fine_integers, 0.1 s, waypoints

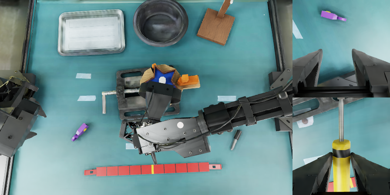R -101 -4 85, 12 -5 -99, -20 -98 2, 22. L -87 266 182, -11 -23 -97, -92 39 1, 40. Camera -139 0 674, 23 2 -97, 0 -100 -2
-10088,-445,8476,30855,-3112,1904,2169,-8656,26599,18231,16069,-24319,2033,4007

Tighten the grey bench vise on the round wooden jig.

-9610,-388,9682,31106,-3130,-156,0,-8660,26606,18219,16094,-24289,2055,4004
